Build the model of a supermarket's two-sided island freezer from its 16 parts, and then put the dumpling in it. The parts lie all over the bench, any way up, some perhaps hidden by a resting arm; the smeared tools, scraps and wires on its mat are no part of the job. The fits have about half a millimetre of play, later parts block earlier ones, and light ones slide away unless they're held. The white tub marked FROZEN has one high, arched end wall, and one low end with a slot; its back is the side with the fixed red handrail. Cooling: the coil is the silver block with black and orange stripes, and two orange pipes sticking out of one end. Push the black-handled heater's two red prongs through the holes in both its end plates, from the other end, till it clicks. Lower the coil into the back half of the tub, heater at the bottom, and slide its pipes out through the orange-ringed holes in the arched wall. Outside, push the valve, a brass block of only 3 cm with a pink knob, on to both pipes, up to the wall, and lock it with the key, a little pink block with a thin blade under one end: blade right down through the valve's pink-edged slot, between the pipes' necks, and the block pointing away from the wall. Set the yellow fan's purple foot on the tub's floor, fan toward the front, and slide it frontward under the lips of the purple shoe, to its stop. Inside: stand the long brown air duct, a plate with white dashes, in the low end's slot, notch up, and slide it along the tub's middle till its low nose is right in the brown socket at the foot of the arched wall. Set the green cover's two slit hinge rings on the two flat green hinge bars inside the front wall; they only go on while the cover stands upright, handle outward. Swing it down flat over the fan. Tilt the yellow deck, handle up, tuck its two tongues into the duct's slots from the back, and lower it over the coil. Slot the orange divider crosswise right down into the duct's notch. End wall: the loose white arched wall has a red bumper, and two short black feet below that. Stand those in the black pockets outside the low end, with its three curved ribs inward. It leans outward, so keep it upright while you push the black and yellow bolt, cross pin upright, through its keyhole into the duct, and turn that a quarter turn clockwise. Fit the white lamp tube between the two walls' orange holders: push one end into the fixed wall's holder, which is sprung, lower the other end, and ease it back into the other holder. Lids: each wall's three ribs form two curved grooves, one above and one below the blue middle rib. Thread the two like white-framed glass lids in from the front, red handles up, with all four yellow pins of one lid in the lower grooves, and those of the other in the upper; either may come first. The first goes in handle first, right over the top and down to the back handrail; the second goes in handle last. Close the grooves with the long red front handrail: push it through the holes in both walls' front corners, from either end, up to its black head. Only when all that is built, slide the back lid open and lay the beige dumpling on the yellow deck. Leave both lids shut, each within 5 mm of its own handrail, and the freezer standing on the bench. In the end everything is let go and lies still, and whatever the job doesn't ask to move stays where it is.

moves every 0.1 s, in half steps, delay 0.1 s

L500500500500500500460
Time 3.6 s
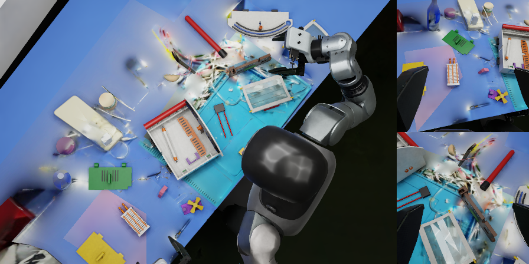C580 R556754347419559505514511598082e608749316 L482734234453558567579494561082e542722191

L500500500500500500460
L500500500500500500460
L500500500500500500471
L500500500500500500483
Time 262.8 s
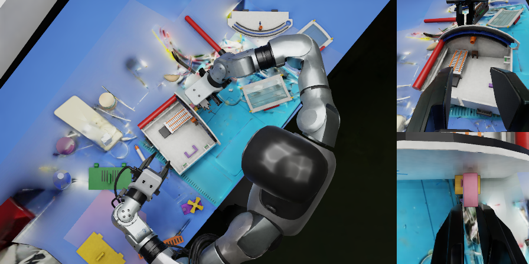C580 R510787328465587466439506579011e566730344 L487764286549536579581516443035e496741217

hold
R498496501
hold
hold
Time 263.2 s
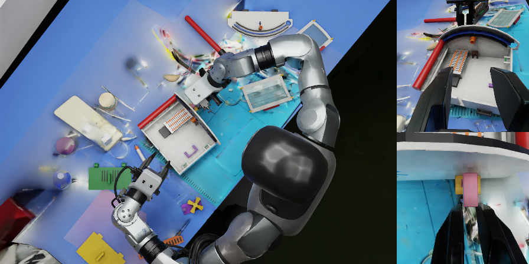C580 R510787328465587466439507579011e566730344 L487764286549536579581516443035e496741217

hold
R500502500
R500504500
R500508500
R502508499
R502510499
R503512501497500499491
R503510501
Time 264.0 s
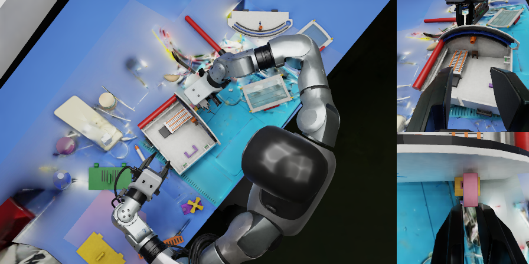C580 R510787328464587465440507579011e566731343 L487764286549536579581516443035e496741217

R503510498
R503508498
R503506498
R503506498
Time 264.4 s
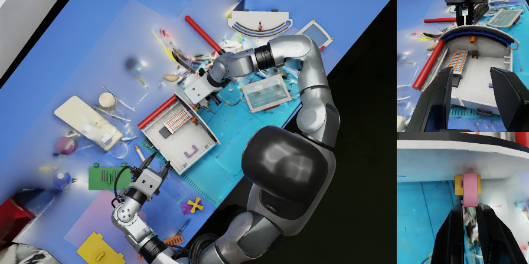C580 R510788328464586464440508580011e566731343 L487764286549536579581516443035e496741217

R503506498
R503506498
R503506498
hold
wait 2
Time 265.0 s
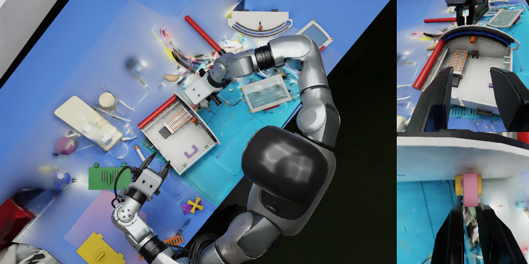C580 R510788328464586464440508580011e566731343 L487764286549536579581516443035e496741217

hold
R500504500
R500506500
R500506500
R500506500
R500508500
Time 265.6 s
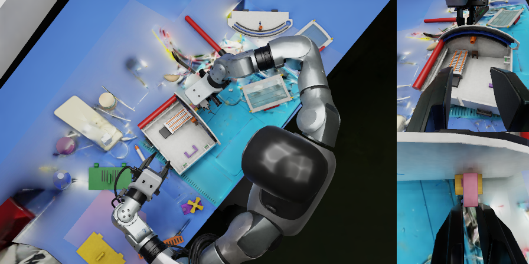C580 R510789328464586464440508579011e566732343 L487764286549536579581516443035e496741217

R500506500
R498506501
R498508501
R500506500
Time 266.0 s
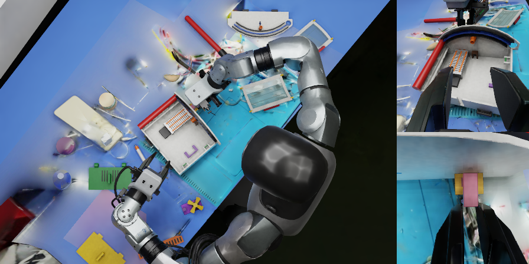C580 R510791328464586465440508579011e566732343 L487764286549536579581516443035e496741217

R500506500497500499491
R500506500
R501506502
hold
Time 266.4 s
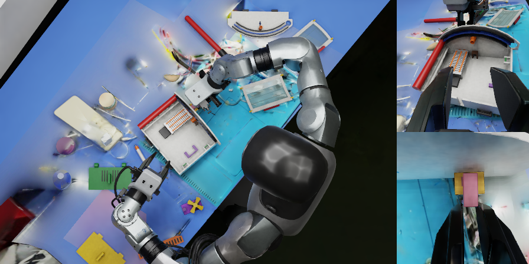C580 R510792328465586464440509579011e566733343 L487764286549536579581516443035e496741217

hold
hold
hold
R500502500500500500523 L499492491498502504500
R500502500500500500523 L499482484493504507500
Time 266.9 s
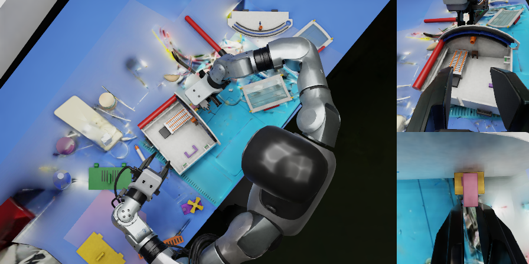C580 R510792328465586463439509579014e566733343 L487763286549536579581516443035e496740217

R500500500500500500516 L500476478491504508500
R498496504 L500474478490502507500
R498496504 L500476478490502507500
R498496504 L499478481491502508500
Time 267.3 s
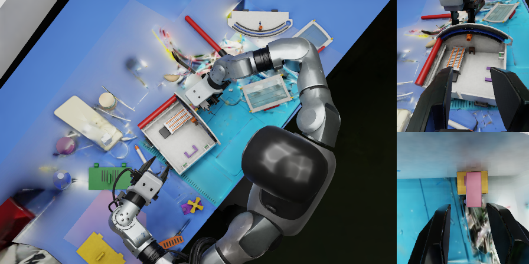C580 R510792327465586463439510579032e566733343 L487760282548543576578517440035e496736215

R502486506 L504484478486504512500
R505476511 L508488473481506518500
R506472508 L508492473479506519500
R506468508 L511500473476506521500
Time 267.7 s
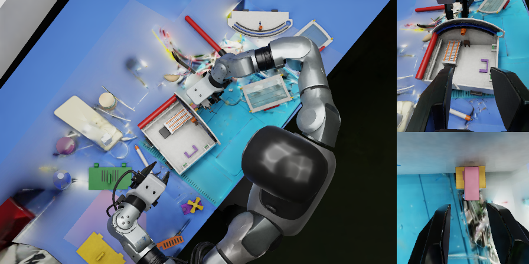C580 R511791329465587464439509579032e567732343 L487757278546553571575519437035e497730212

R507466507 L512506471473508525500
R506470508 L511506476477506520500
R502480503 L509510477478506522500
R498488501 L511514476475506524500
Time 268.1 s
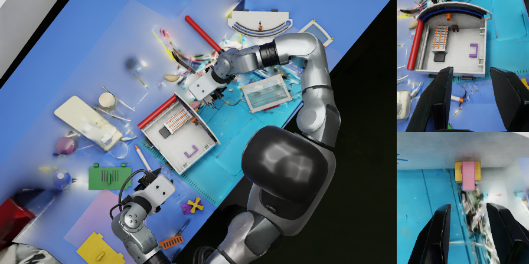C580 R513787330465587464439509579032e569730344 L490757273542568560568519430035e498724209

R497490499 L507512478478504522500
R497492502 L509514477477504520500
R497492502 L509518474476504521500
R497492502 L507516478478504522500
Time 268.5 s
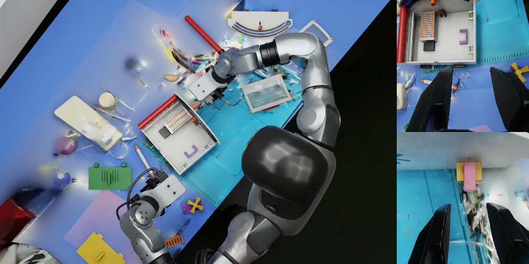C580 R513787330465586463439509579032e569729344 L492759270535580548562518424035e500720208

R497492502 L507520478478504522500
R497492502 L506522477477504523500
R497492502 L506520477478504522500
R497492502 L506522477478504522500
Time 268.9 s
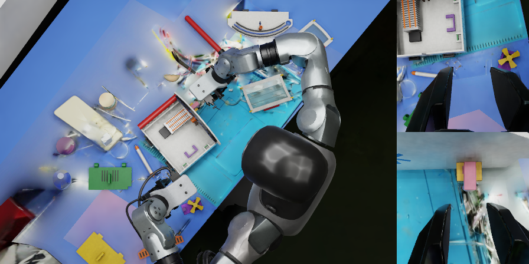C580 R513787330465586463439509579032e569729344 L495762266527589536556516419035e502718207

R497494502 L505524475477504523500
R498496501 L503524476477504523500
L503526476477502523500
L504530473476504521500
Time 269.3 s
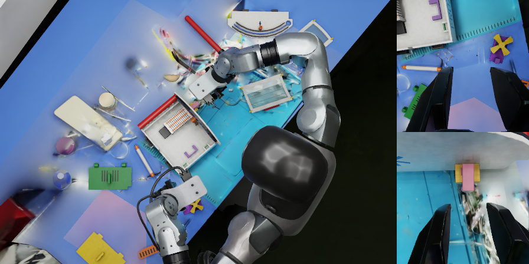C580 R513786330465586463439509579032e569729344 L496766263516596524550514415035e502717207

L505532475476506521500
L501532476478504517500
L497532478479504516500
L494534477481502515500
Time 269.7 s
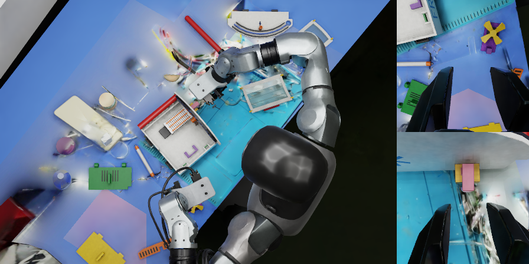C580 R513786330465586463439509579032e569729344 L498771259506599512544508411035e500719208

L494534477481504515500
L495526482485502510500
L497528485487500509500
L496532486488500508500
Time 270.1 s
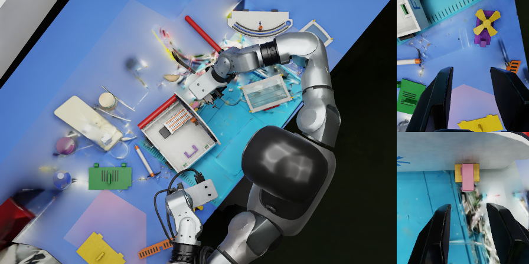C580 R513786330465586463439509579032e569729344 L497775256499600503541503409035e498723210

L497536488487500509500e487514513
L497536485486500507500e488514515
L502536484486500504500
L503536483488500503500
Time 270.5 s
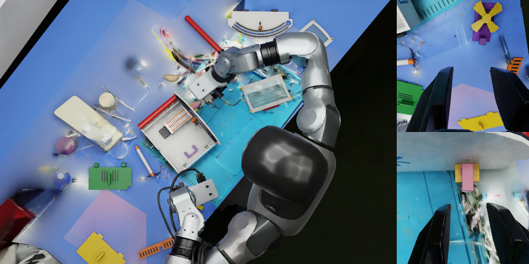C580 R513786330465586463439509579032e569729344 L497779256494600498539501408035e496726212

L499528488489500505500
L498524489490500507500
L499522488493498507500
L502520489494498509500
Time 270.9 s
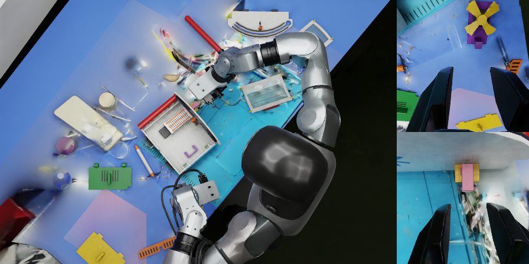C580 R513786330465586463439509579032e569729344 L497784254492599492538496407035e495729214

L508518490496498508500e493502512
L507516493497500507500e493500512
L509516489496498505500
L509518489496498505500
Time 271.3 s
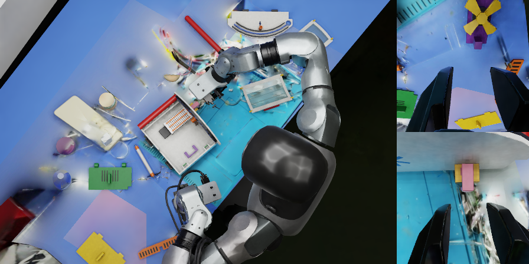C580 R513786330465586463439509579032e569729344 L497786254486599490538496408035e494730216

L507514493
L506512491498500504500
L507510493498500504500
L508510494
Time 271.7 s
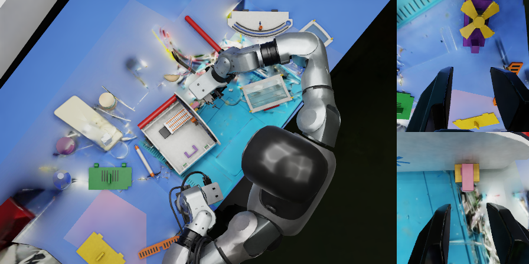C580 R513786330465586463439509579032e569729344 L498789253484598489539496408035e493732217

L508510494498500504500e493502514
L507512493498500504500e491500516
L509512492498500504500
L511514491498498504500
